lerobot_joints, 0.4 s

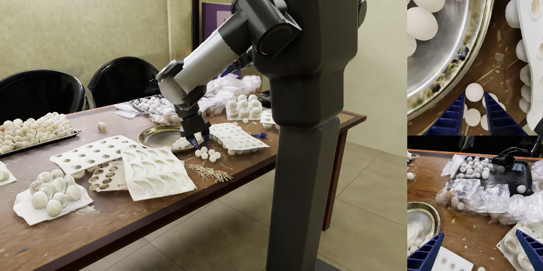R joints -12 -7 -7 -139 -13 86 -92, 446 -221 255, 83 11 -54, 14 -99 0, 103. L joints -48 32 -47 -77 69 84 88, 314 82 21, -22 -26 -94, -60 -72 34, 30. Camera -464 896 543, 64 -67 -38, -72 -69 0
{"right_j1.pos": -11.7, "right_j2.pos": -6.9, "right_j3.pos": -7.0, "right_j4.pos": -139.3, "right_j5.pos": -13.4, "right_j6.pos": 86.4, "right_j7.pos": -92.3, "right_grip.pos": 100, "left_j1.pos": -47.9, "left_j2.pos": 31.7, "left_j3.pos": -47.3, "left_j4.pos": -76.6, "left_j5.pos": 68.5, "left_j6.pos": 84.0, "left_j7.pos": 88.0, "left_grip.pos": 29}

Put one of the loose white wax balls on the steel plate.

{"right_j1.pos": -17.4, "right_j2.pos": -19.7, "right_j3.pos": -5.4, "right_j4.pos": -129.4, "right_j5.pos": -25.5, "right_j6.pos": 96.9, "right_j7.pos": -93.5, "right_grip.pos": 35, "left_j1.pos": -50.7, "left_j2.pos": 37.9, "left_j3.pos": -43.0, "left_j4.pos": -83.9, "left_j5.pos": 73.8, "left_j6.pos": 91.2, "left_j7.pos": 85.3, "left_grip.pos": 33}
